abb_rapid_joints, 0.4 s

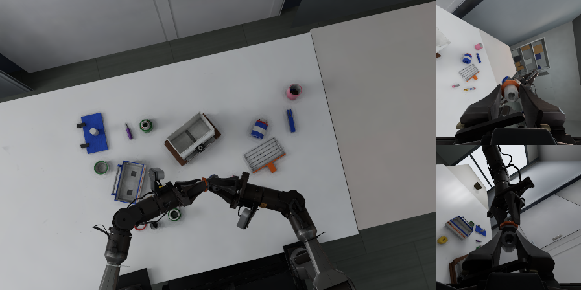R joints 13 73 -45 -69 -60 0, 295 -64 359, 45 89 7, 44 -28 85, 26. L joints -25 86 -76 -78 54 17, 306 -25 369, 22 -94 -24, -32 -30 90, 37. Camera 237 -64 1499, 15 -3 -99, -22 -98 0
T_ROB_R: MoveAbsJ [12.7,72.9,-44.5,-68.6,-60.4,-0.2], vmax, fine, tool0;
T_ROB_R: g_MoveTo 25.7;
T_ROB_L: MoveAbsJ [-24.7,86.2,-76.4,-78.4,53.6,16.9], vmax, fine, tool0;
T_ROB_L: g_MoveTo 37.3;

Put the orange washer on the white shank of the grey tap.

T_ROB_R: MoveAbsJ [12.8,72.9,-44.5,-68.5,-60.4,-0.2], vmax, fine, tool0;
T_ROB_R: g_MoveTo 0.0;
T_ROB_L: MoveAbsJ [-24.6,86.3,-76.5,-78.2,52.8,16.5], vmax, fine, tool0;
T_ROB_L: g_MoveTo 52.3;
